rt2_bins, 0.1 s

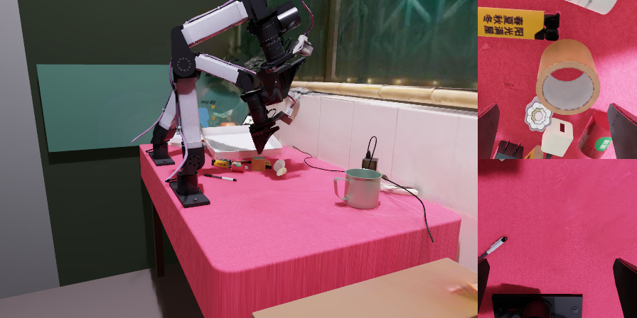R 273 -275 300, 45 0 -89, -1 -100 0, 87. L 317 -62 83, 30 -10 -95, -34 -94 -1, 75. Camera -227 -1187 357, 37 90 -25, 93 -38 0

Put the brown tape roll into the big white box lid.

0 128 128 128 128 128 128 0 127 125 123 127 127 128 37
